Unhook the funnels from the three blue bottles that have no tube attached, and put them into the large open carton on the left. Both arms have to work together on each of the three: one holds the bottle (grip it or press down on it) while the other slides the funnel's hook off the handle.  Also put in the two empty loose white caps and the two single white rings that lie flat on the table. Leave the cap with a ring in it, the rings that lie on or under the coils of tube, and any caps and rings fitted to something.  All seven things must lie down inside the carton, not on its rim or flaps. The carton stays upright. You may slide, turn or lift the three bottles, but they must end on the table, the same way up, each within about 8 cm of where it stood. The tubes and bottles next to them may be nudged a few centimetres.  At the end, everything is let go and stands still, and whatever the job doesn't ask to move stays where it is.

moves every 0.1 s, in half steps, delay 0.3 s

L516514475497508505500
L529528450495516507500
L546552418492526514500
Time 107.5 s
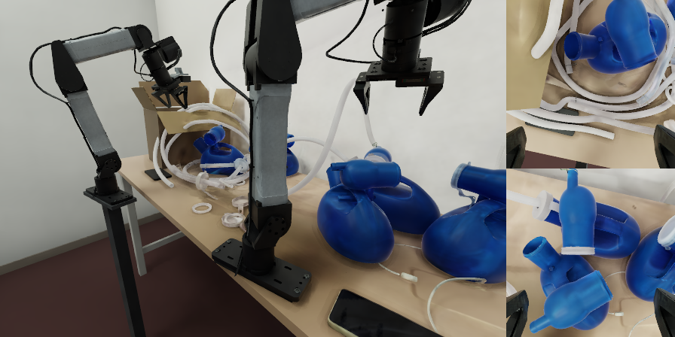C518 R576509376526589538583499444098 L427510480525589538581502441098

L551564403489528516500
L557570390489530518500
L562574385489532518500
L563584381489532518489
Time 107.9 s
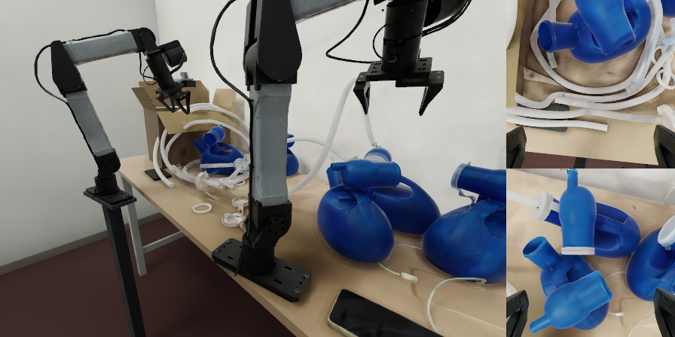C518 R576509376526589538583499444098 L434518468525592530570504429098

L563588379488534521489
L560588375487534519469
L562588371487536519475
L555590368487536519462
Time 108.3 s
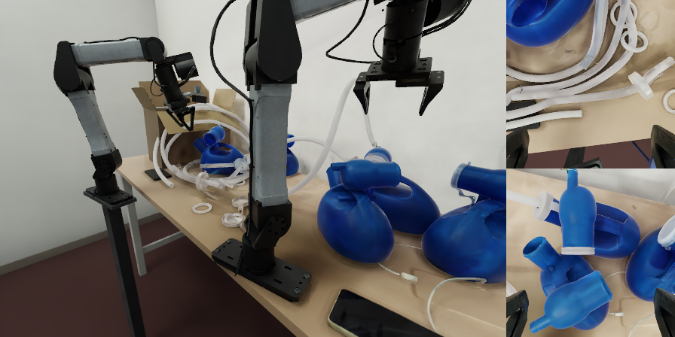C518 R576509376526589538583499444098 L443529450521596519553506415091

L553592366487536519474
L546590374487536519480
L539588381487534519493
L532578400489532516500
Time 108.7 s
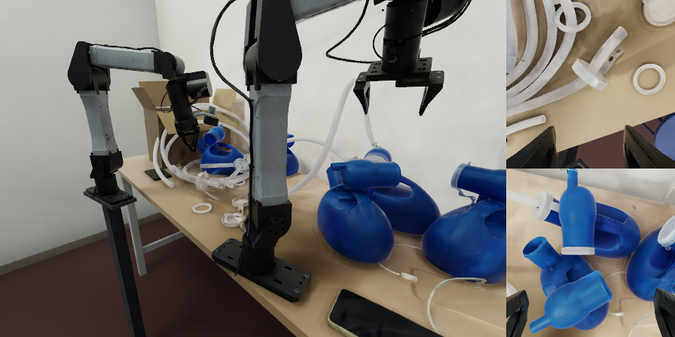C518 R576509376526589538583499444098 L453543429514599510530506405046

L531566413490530512500
L528548432491526508500
L524538445493522505500
L515528463495516507500
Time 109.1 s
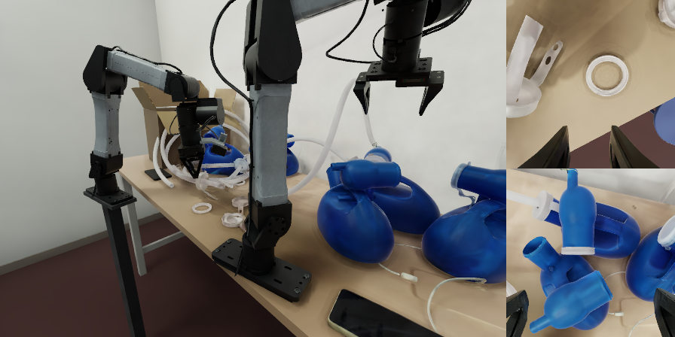C518 R576509376526589538583499444098 L458559411504600504511503401033

L507520474497510507500
L503510485499506506500
L500502490
L501496494
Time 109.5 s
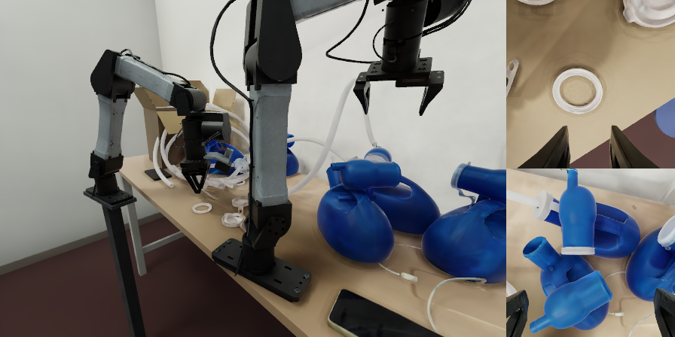C518 R576509376526589538583499444098 L461567403500600501500501400033

L499496494
L499496494
L497498494
L495498497
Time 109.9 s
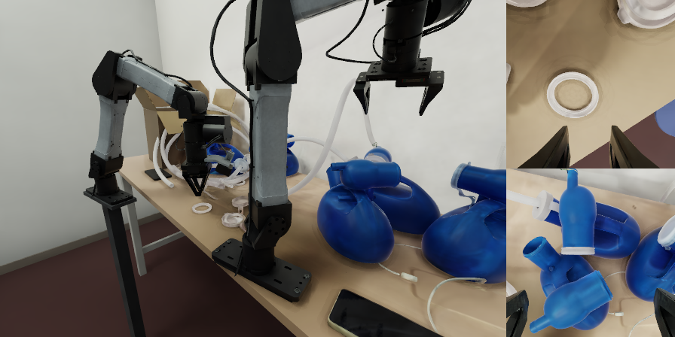C518 R576509376526589538583499444098 L462567402500600501500501400033

L492500499
L492502501
L496500501
hold
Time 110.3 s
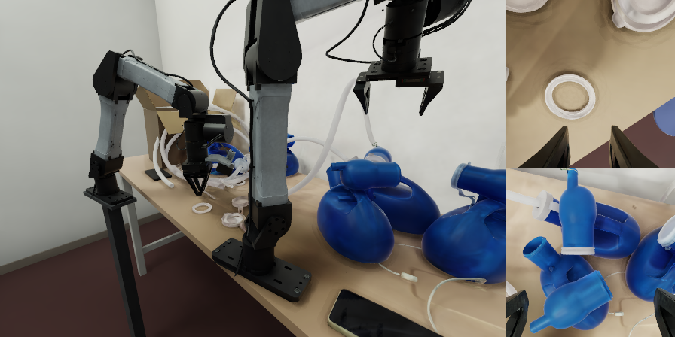C518 R576509376526589538583499444098 L462567402500600501499501400033

hold
hold
hold
hold
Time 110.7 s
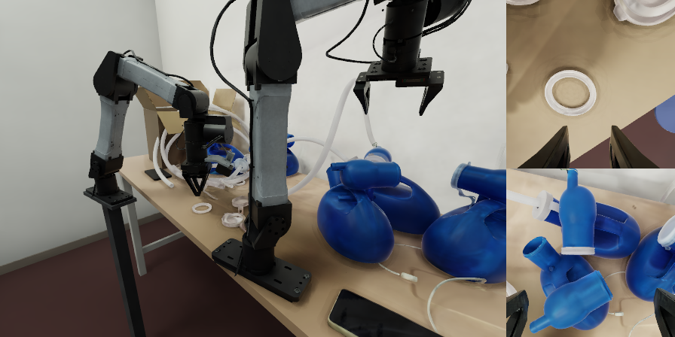C518 R576509376526589538583499444098 L461567402498600501499501400033

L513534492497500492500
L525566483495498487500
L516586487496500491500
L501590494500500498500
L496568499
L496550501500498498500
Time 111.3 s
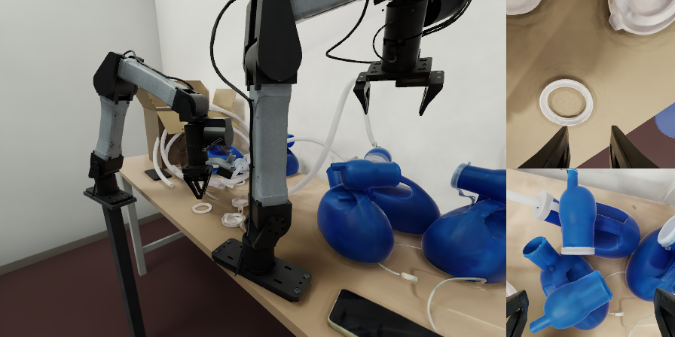C518 R576509376526589538583499444098 L463571401501600500498500400033

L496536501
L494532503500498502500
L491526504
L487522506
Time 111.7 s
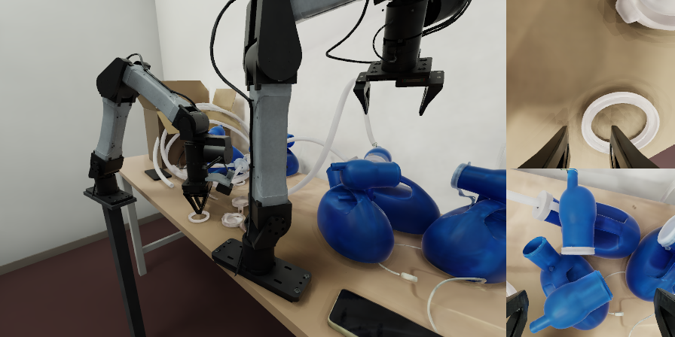C518 R576509376526589538583499444098 L462581400500600500497500400033

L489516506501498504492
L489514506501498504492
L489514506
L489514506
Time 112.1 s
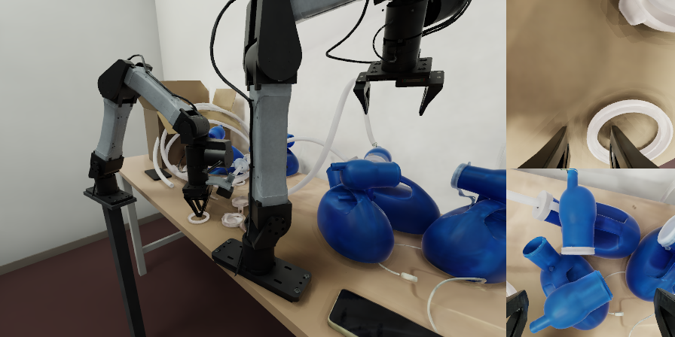C518 R576509376526589538583499444098 L462583400500600500497500400031

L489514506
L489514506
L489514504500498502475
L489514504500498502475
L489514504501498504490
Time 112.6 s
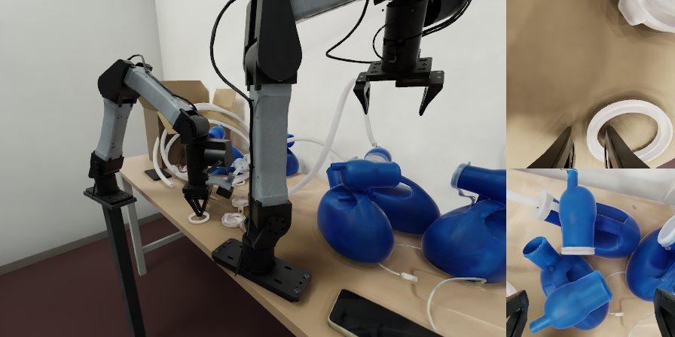C518 R576509376526589538583499444098 L462583400500600500497500400025

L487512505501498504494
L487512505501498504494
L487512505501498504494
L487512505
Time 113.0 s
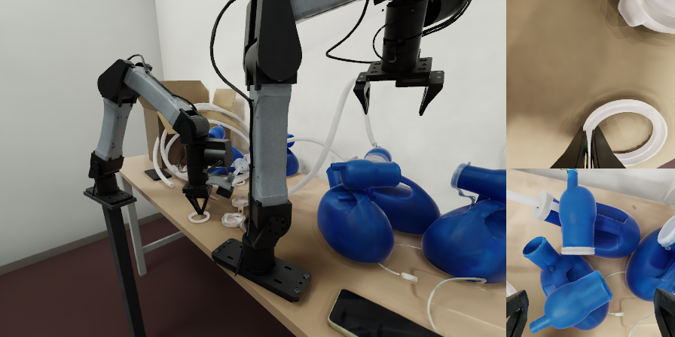C518 R576509376526589538583499444098 L462583400500600500497500400006

L487512506
L487512505
L487512505
L487512505
L487512505
L487512505
L487512505
L477484520505486503494
L468456534507474505494
L456420557511462504494
L454386570512454500494
L458364591513448492494
L456362602514446489494
L454372614514446489494
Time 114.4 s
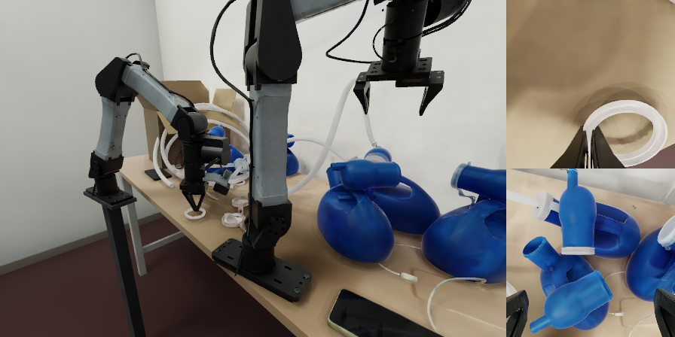C518 R576509376526589538583499444098 L458579403497600502506502400006

L455380622514446489494
L455386632514444487494
L456388638516444485494
L453394641516446485494
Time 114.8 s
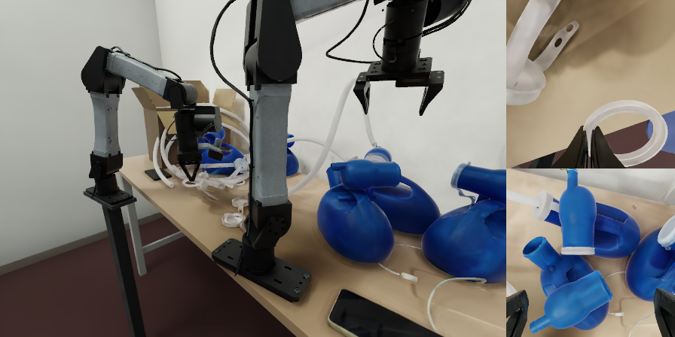C518 R576509376526589538583499444098 L452560417501600505532504405006

L451398641516446485494
L447404640514446485494
L445406640513446483494
L442406639515448483494
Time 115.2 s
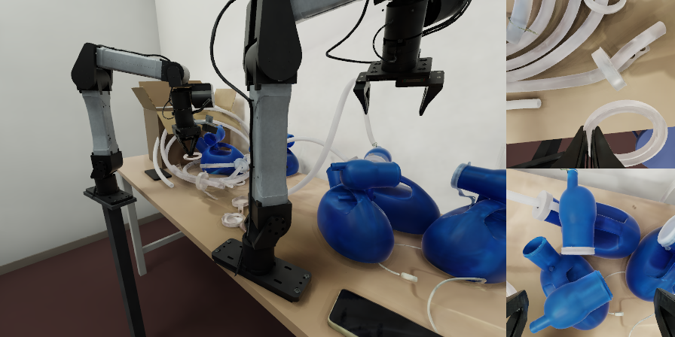C518 R576509376526589538583499444098 L447546438505599510558506419006

L442406637515448483494
L440408635517450483494
L437410634517450483494
L435418634516450485494
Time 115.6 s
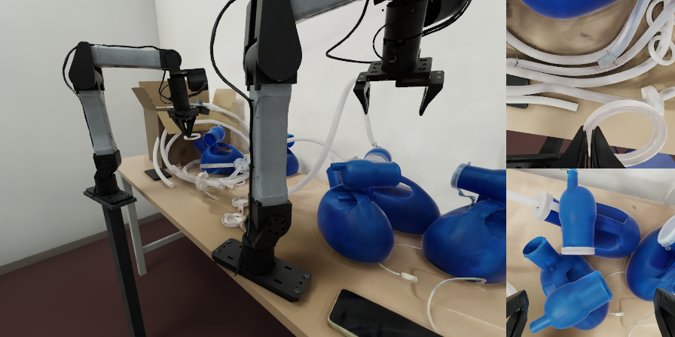C518 R576509376526589538583499444098 L440534461508598516581503441006

L436424636514450485494
L436432638514448485494
L435436634513448483494
L433440632513446481494
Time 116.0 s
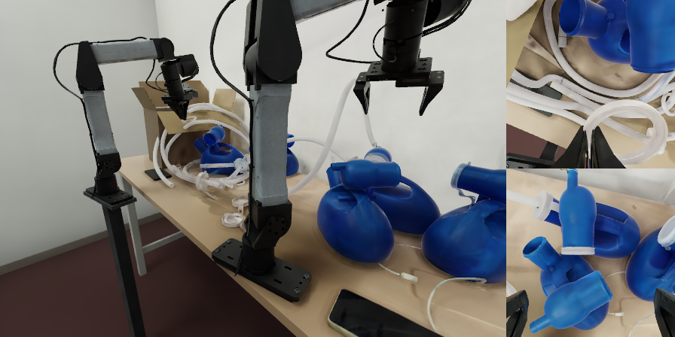C518 R576509376526589538583499444098 L431521483511596525595497469006

L431444633514446479494
L425458636514442475494
L422470638515442473494
L420490639517440470494
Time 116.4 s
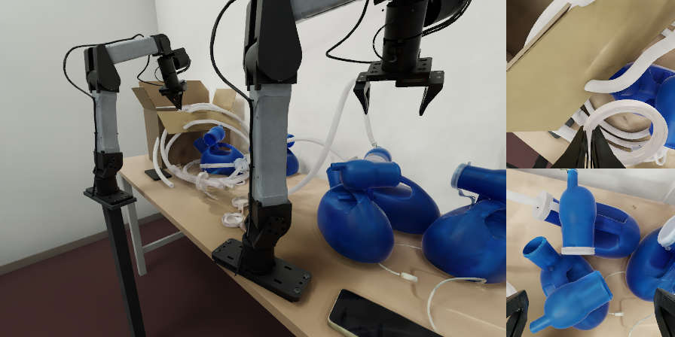C518 R576509376526589538583499444098 L420513507509594534600491498006

L423500642520442468494
L431516631520444468494
L436522626522446467494
L452532602521452472494
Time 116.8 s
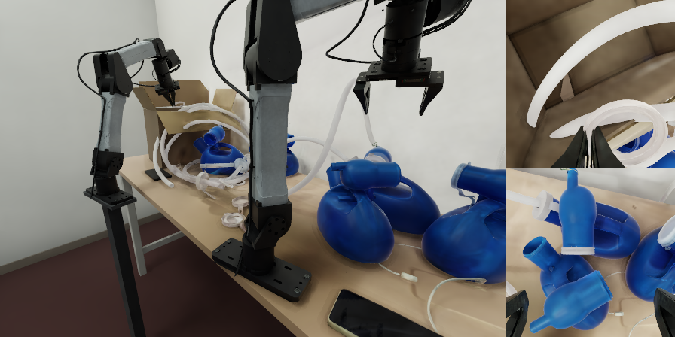C518 R576509376526589538583499444098 L406512528507592539594480528006

L465548584516458475494
L482552558511468480494
L488548543508472486494
L489548530503480493494
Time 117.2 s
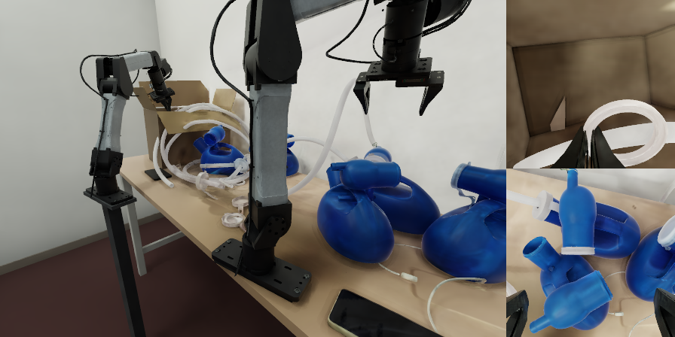C518 R576509376526589538583499444098 L395521545508589544579467552006

L488554523498484498494
L488552525496488503520
L488550525496490503520
L488544523497492505515
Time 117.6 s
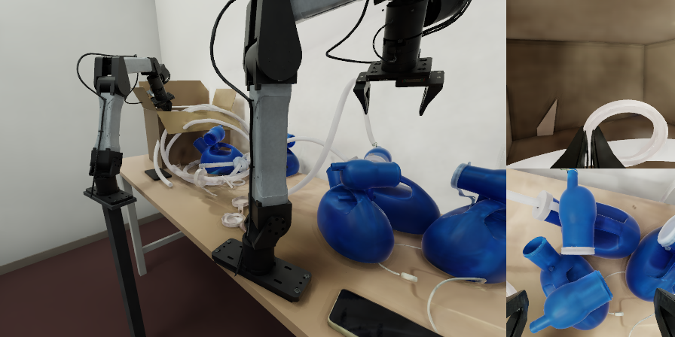C518 R576509376526589538583499444098 L395524546510588546572461557006

L489512516503494504500
L490486514511494502500
L490484512511494502500
L492484510508494501500
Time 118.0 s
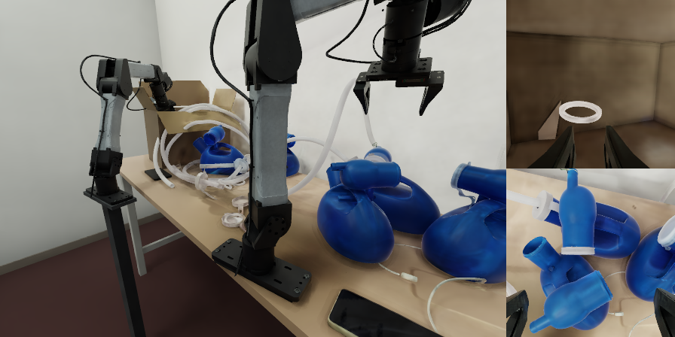C518 R576509376526589538583499444098 L395532547508591541572466561025

L492486503506496501500
L494486501
L496488499
L495490497
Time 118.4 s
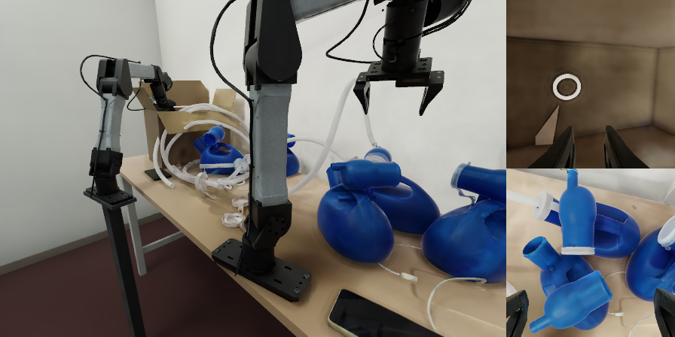C518 R576509376526589538583499444098 L394532549507590543571465561025

L497490496
L499492496
hold
hold
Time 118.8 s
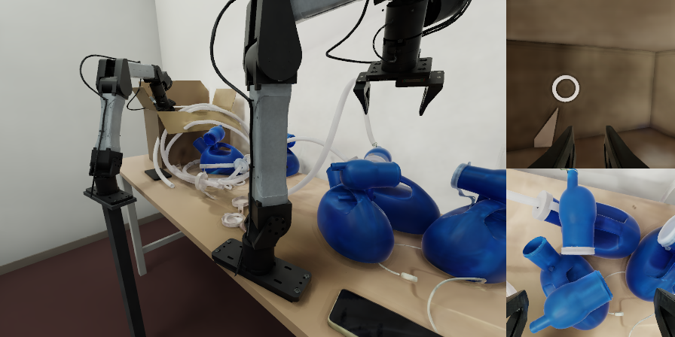C518 R576509376526589538583499444098 L394531549506589545570464561025

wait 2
L507480480495512505500
L513460461492524510500
L532430439494536513500
L547412424497546517500
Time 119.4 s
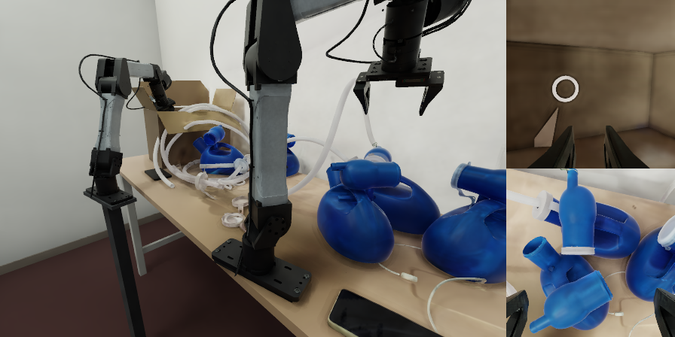C518 R576509376526589538583499444098 L393530548506589545570464561025

L574416403499554518500
L588418394502558520500
L599440386502560520500
L605456387501560518500
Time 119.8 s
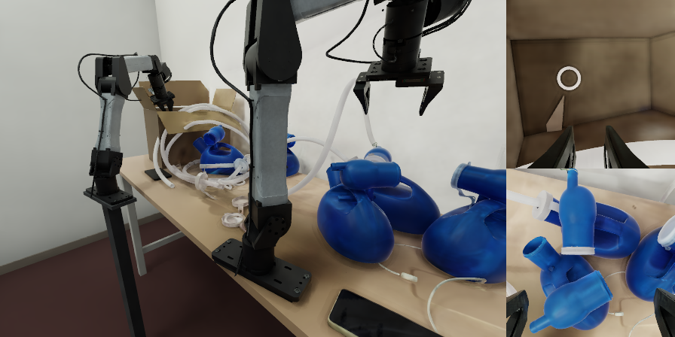C518 R576509376526589538583499444098 L397520542508590544580468551025

L610484388501558518500
L612506390499556518500
L612532392496556521500
L613542396495556519500
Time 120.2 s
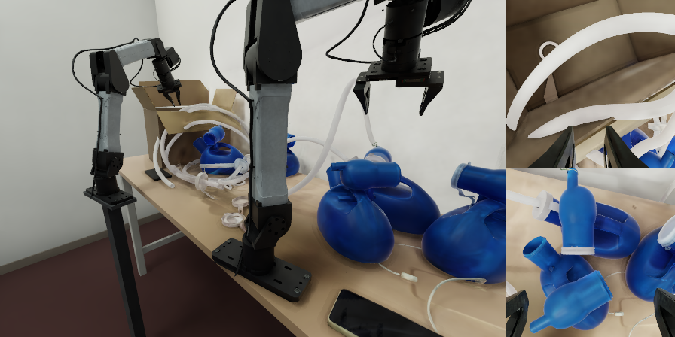C518 R576509376526589538583499444098 L415509524515589544593472523025

L611552396495554519500
L611552396499554516500
L611550396501554514500
L611550396501554514500
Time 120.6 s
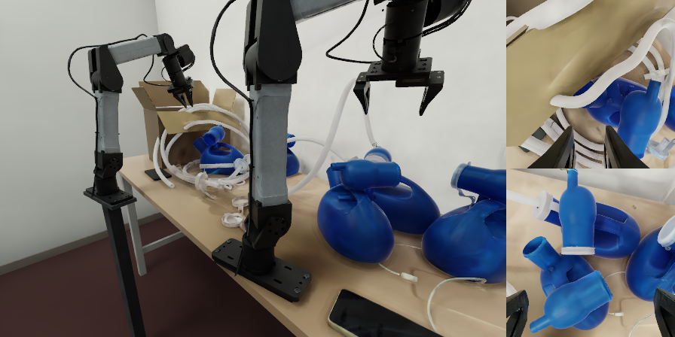C518 R576509376526589538583499444098 L434512505520591536598481494025

L609554395502554512500
L611564394501554514500
L610582392499556516505
L610588392499556518505
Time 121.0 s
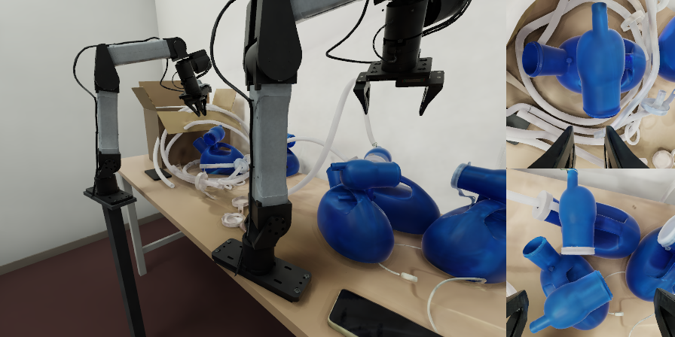C518 R576509376526589538583499444098 L451519485524593528593487465025

L606594391499556518505
L603594387501556516500
L601596386501556514500
L598596382501556514500
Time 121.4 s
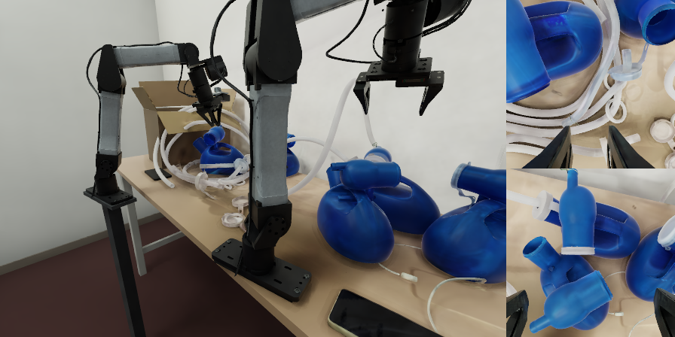C518 R576509376526589538583499444098 L469530464525595520577493437030

L596598383500556512500
L596594381498558511500
L589590386497556507500
L581586389497556507500
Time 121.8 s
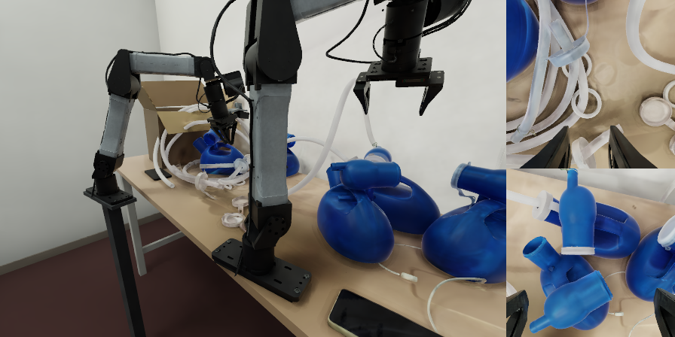C518 R576509376526589538583499444098 L481542448522597514559498420031

L567584402497550507500
L561580413497546507500
L548572432497538505500
L540564444499532504500
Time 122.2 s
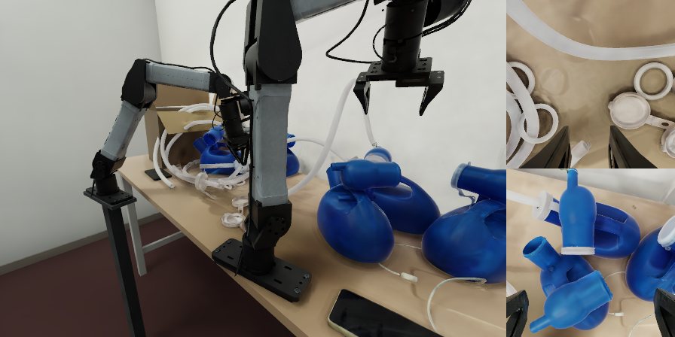C518 R576509376526589538583499444098 L493555431521597509536501407031

L527554458499522504500
L522544465497516505500
L514534475497512505500
L509528482497508505500
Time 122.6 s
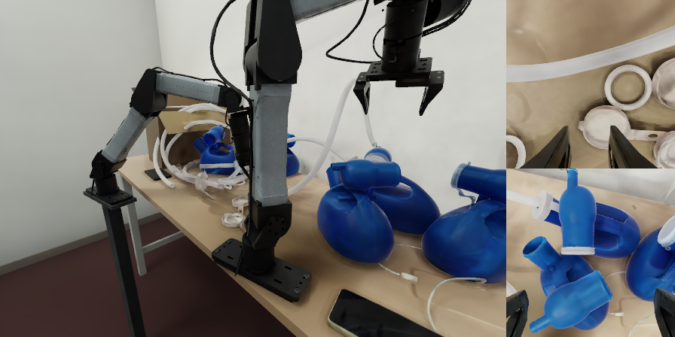C518 R576509376526589538583499444098 L500564422520598505520501402031

L505524485497508505500
L505524485497506505500
L505524485497506505500
L505524485497506505500
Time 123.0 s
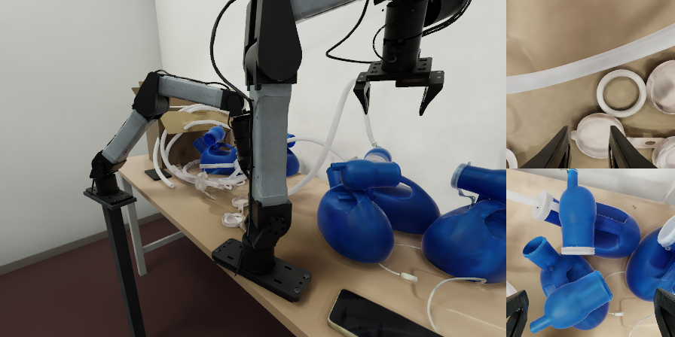C518 R576509376526589538583499444098 L501566420520598505517501402031

L501524486497506505500
L498516488499504504500
L499506492
hold
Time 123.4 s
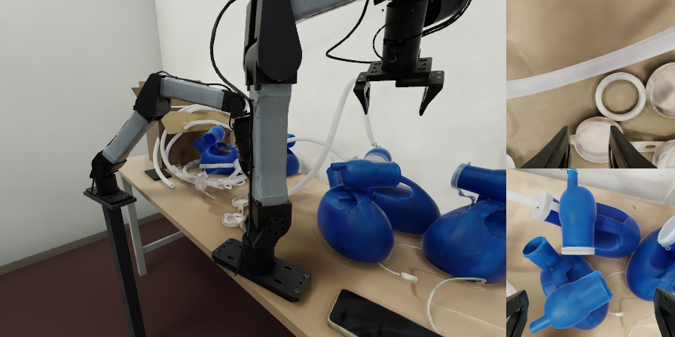C518 R576509376526589538583499444098 L502568419519598504516501401031

hold
hold
hold
hold
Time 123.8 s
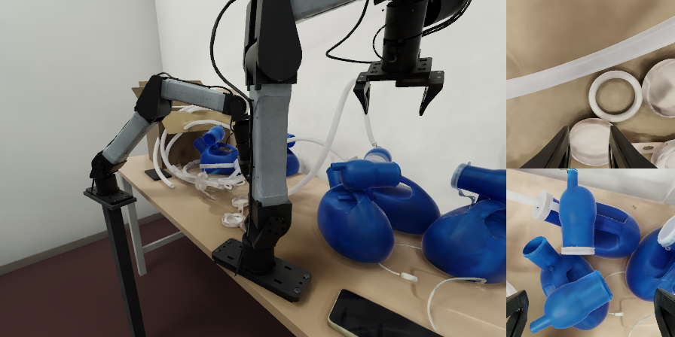C518 R576509376526589538583499444098 L502569418519598503514501401031

hold
L512526498499500496500
L528550495499500492500
L526568495499500494500
L511580496
L502570498500500502500
L500554498
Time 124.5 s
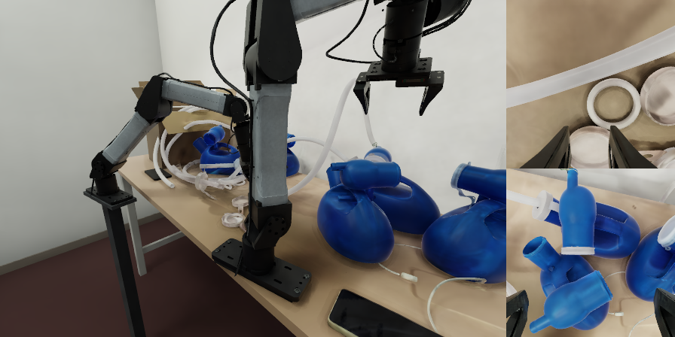C518 R576509376526589538583499444098 L504571418521598503514500401031

L502538500500500500500
L498532500
L494528499501500504500
L490524500
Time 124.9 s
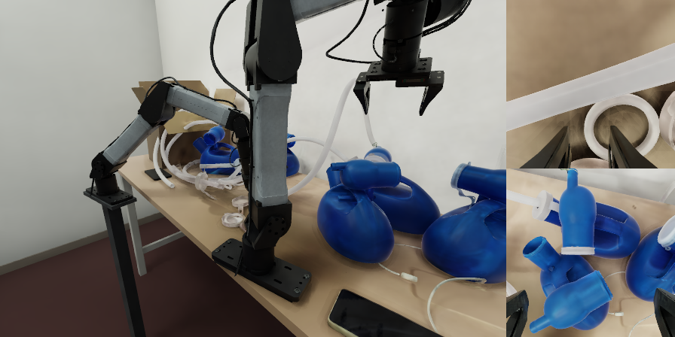C518 R576509376526589538583499444098 L505581418520598503514500401031

L488520500501500504494
L490518500501500504494
L490518500
L488518500
